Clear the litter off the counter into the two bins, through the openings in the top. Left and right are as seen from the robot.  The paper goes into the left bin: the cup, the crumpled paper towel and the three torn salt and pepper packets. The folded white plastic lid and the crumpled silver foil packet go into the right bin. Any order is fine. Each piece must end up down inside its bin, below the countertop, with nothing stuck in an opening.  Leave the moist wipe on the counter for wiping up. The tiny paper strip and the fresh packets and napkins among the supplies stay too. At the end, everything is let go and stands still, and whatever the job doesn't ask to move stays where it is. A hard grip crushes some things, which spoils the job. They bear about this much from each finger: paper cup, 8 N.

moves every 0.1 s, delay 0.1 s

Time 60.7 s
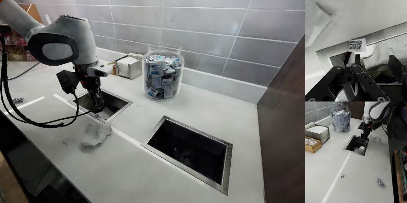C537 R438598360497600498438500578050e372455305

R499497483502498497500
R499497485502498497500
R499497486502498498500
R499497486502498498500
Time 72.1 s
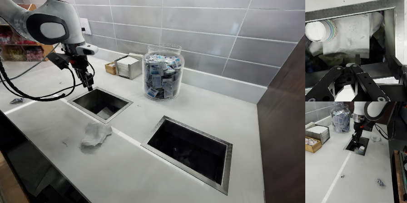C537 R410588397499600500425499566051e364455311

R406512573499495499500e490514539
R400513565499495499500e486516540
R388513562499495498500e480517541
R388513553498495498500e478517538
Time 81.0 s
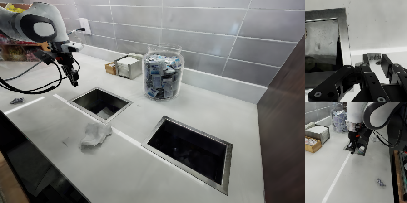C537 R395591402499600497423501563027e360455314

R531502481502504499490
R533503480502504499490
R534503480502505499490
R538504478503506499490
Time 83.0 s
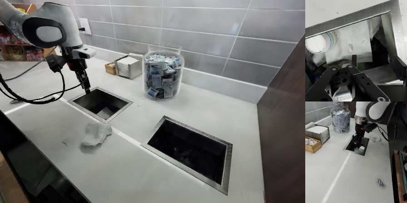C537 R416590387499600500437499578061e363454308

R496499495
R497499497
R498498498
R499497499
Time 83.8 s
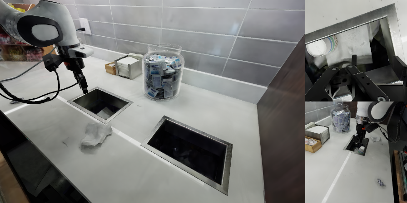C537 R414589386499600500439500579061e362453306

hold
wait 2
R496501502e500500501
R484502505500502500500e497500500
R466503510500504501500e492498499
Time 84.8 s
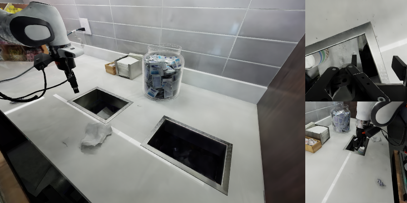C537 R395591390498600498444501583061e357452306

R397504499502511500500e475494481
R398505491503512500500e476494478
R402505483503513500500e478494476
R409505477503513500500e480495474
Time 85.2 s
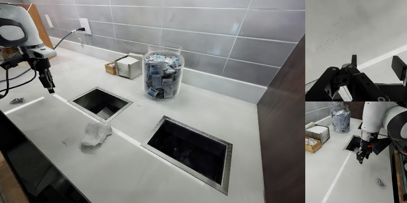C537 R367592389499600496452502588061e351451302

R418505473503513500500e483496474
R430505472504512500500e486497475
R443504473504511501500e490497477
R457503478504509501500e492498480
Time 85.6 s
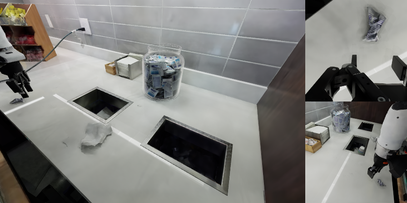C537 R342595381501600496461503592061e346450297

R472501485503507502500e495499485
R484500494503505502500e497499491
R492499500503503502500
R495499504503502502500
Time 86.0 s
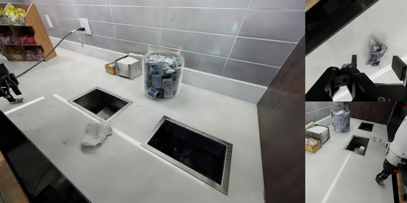C537 R334595375501600497466503594061e344449292

R495500505503502502500
R495500505503501502500
R495500505503501502500
R495500503502501502500
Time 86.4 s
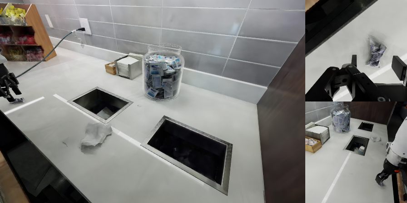C537 R334595376501600498467502594061e344449292

R497500502
hold
hold
hold
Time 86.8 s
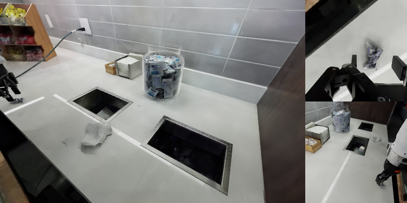C537 R332595376500600500468500595061e344449292

R502500500
R502500500
hold
hold
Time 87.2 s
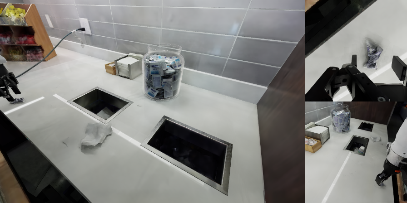C537 R333595376499600500468500595061e344449292

hold
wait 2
R501507499
R503513499
R503516499
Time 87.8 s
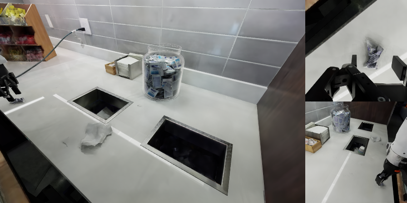C537 R333596376499600500468500595061e344449293

R502518500
R501517501
R500515502
R500512503
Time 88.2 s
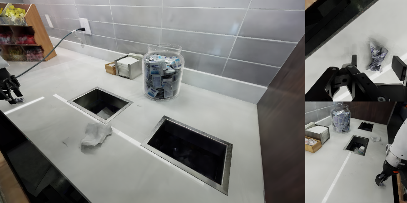C537 R334599375499600500468499595061e344449295

R500509503
R501507503
R501505503
R501504503
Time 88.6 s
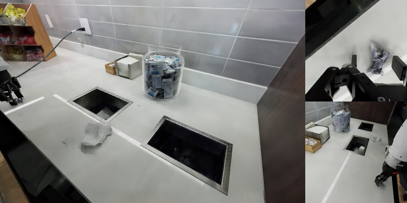C537 R333601375499600500468499595061e344450297

R501504503
R500503503499500499460
R500501503500501500460
R499500503500501500460
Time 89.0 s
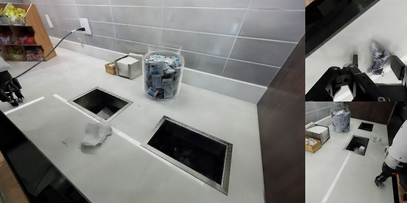C537 R334602375499600500467500594052e345450298

R499499502500501500460
R500498499499501500464e500500497
R500499498499501500474
R500499497499501500474
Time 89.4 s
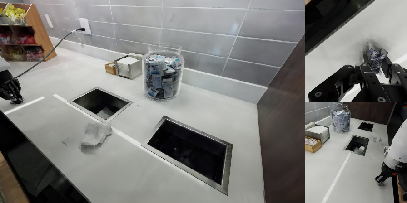C537 R334601376499600500467499595026e345450298

R500499497499501500474
R500499497
R500499497
R500499497
R500499497
R500487497
R500475497
R513460494
R525448491
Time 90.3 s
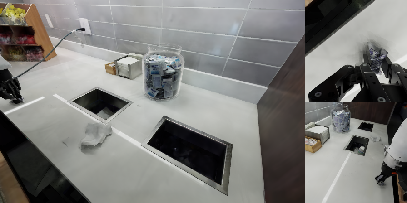C537 R334598376500600499468501595026e345450294

R536441487
R542439484
R529455485502498502490
R515472487502498502490
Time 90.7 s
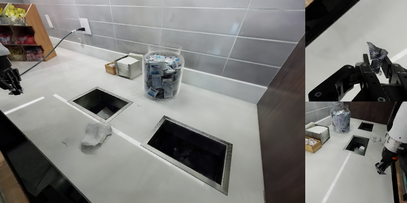C537 R346583375501600498470502595026e345449280

R503488489501498502490
R498497490500498502490
R497500492500498502490
R497500494500498502490
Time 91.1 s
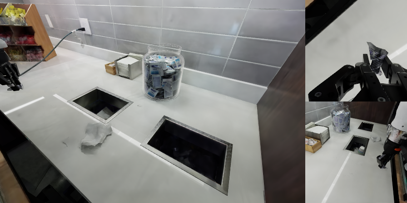C537 R347580373501600499469501595026e344450273

R497499495
R497498497
R498498498
R499498499
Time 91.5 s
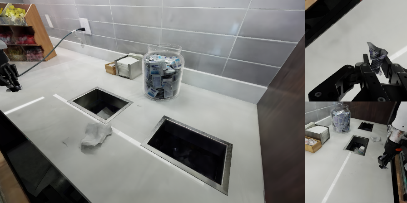C537 R347580372500600500468500595026e344450272

hold
hold
hold
hold
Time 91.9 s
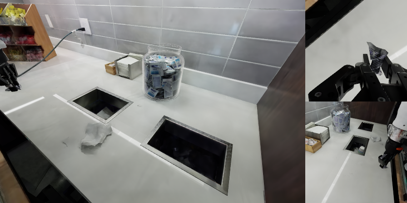C537 R347580372499600500468500595026e344450271

hold
hold
R510496498
R520490495
R533487491
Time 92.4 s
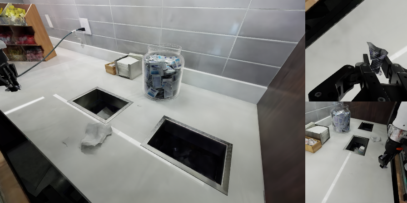C537 R348579371499600499468500595026e345450270

R544485489
R552486487
R545489488501499497490
R545494487500499497490
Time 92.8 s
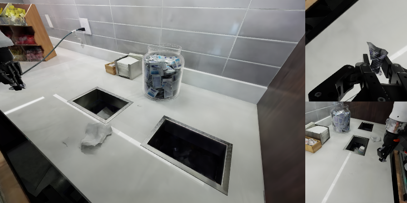C537 R359576368496600500469499595026e345451266

R547499486500499497490
R552502485500499496490
R545502487500499496490
R546503487500499496490
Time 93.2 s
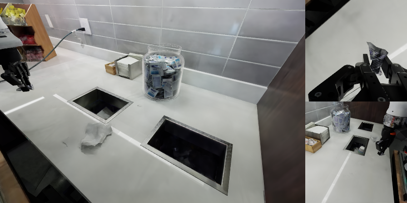C537 R370576364496600500469499595026e345452263

R548504487500499496490
R553505486500499496490
R546505489500499496490
R547506490500499496490
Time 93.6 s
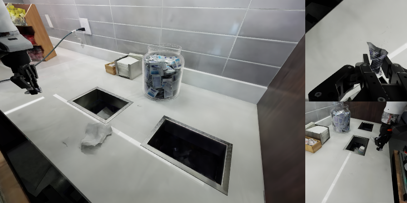C537 R380576361496600499469499595026e345452263

R549507491500499496490
R555508491500499496490
R550507494500499496490
R552507494500499496490
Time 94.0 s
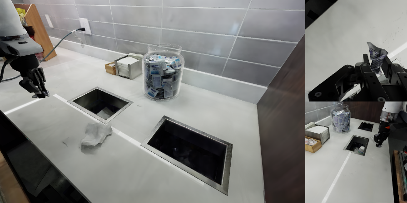C537 R392578356496600500469499595026e345452265

R554507494500499496490
R559508492500499496490
R552507494499499495490
R554507493499499495490
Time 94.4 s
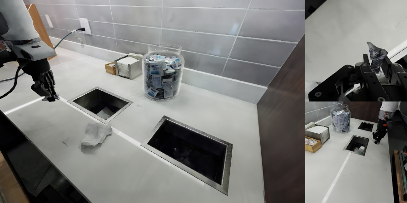C537 R403579353495600501469497595026e348451268

R555507493498498495490
R560508491498498495490
R554507492498498495490
R555508491498499495490
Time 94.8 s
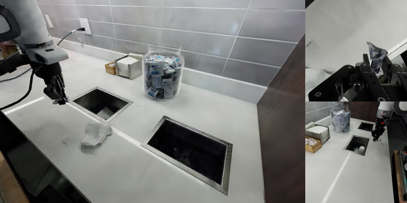C537 R414580350495600501469497595026e351450273

R556509490498499496490
R560509489498499496490
R553508491499499496490
R554508492499499496490
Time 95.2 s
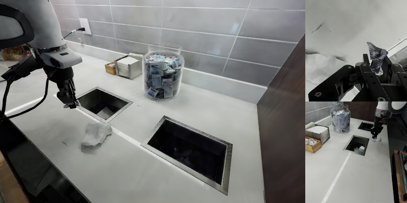C537 R427582346496600501469498595026e355450279

R554509492499499497490
R558509491499499497490
R551509493499500497490
R553509492498500496490
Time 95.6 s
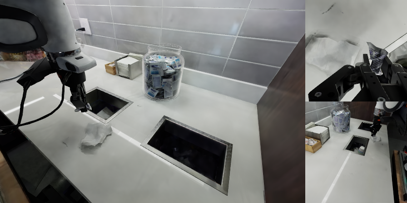C537 R436583343496600501468498595026e359450284

R555510491498500496490
R559510490499499497490
R553509491499499497490
R555510490498499497490
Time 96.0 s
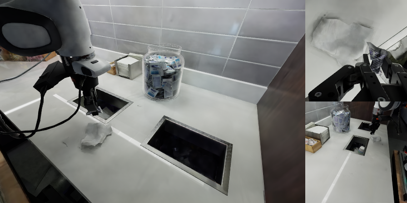C537 R449584339496600502468497595026e365451292

R556510489497499497490
R559511488497499497490
R551510489497499497490
R551511488497499498490
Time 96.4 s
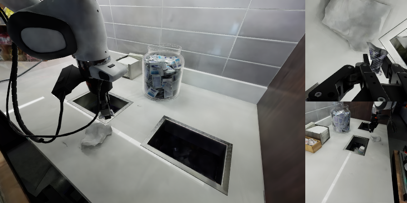C537 R460585337498600502468497595026e370453299

R552511487497499499490
R556511486
R548510488
R549511489
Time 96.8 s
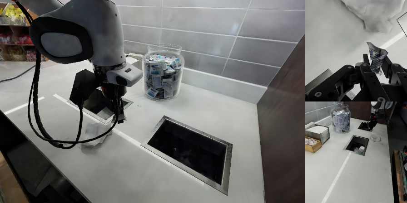C537 R474587332499600502468498595026e377457306

R550512490
R554513489
R547512490
R548514489
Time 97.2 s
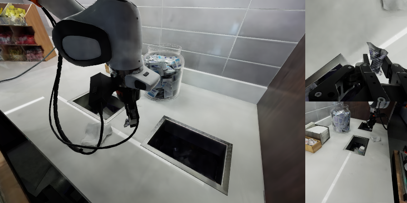C537 R486588329499600501468499595026e384462311

R549514490
R554514489
R546514491
R548515490
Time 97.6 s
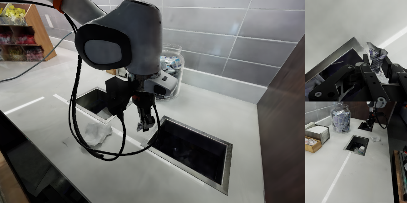C537 R497589325499600501468499595026e391468314

R549516489
R554517488
R547516490
R542522491
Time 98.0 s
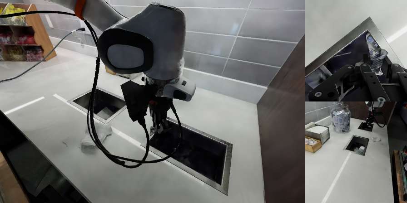C537 R507590322499600500468500595026e398474315

R537526493
R530533495
R525538496
R518533497500500500540
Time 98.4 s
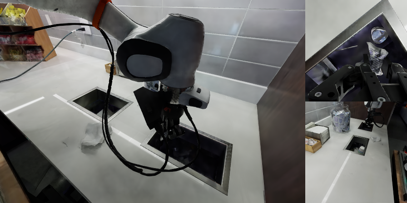C537 R515595320499600500468500595026e405481315

R514525498500500500540
R511504498500500499540
R511485499500500499540
R509460498500500499540
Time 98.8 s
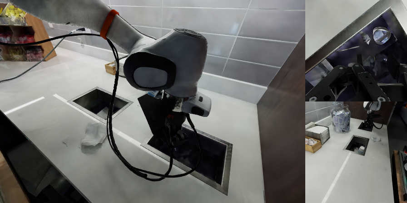C537 R518599321499600500468500595055e407484315

R505441496500500500534
R502427494499501500524
R500420492498501500514
R499444492
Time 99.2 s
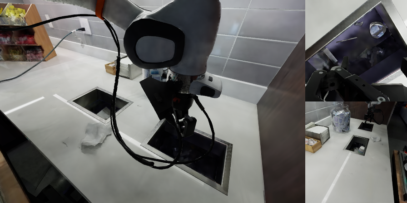C537 R520579322500600502466498594089e405479313

R499471492497502501500
R499495492496502501500
R501509491495502501500
R502512491495502501500
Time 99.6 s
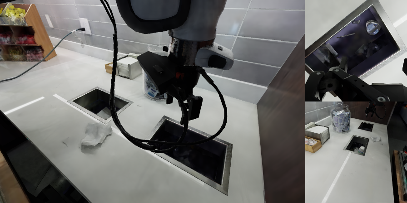C537 R519569322500600504466496594089e402475311

R503511491495502501500
R503509494496501500500
R504505497
R504501499
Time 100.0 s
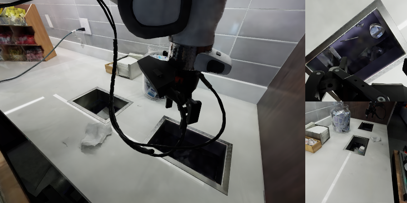C537 R518572320498600500467500595089e402475311

R505498500
R505498500
R504498500
R502500500
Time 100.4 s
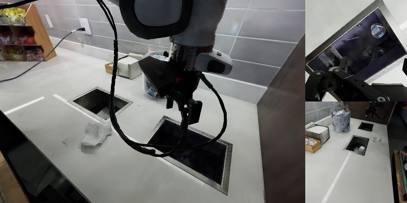C537 R519572319499600499468500595089e403476311

hold
hold
hold
hold
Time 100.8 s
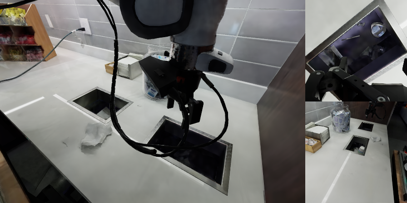C537 R520572320499600500468500595089e403476311

hold
hold
hold
hold
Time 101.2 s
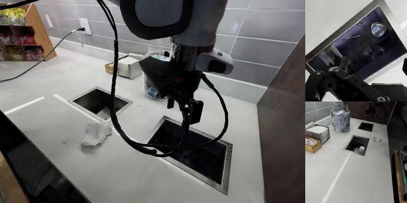C537 R520572320499600499468500595089e403476311

hold
hold
hold
hold
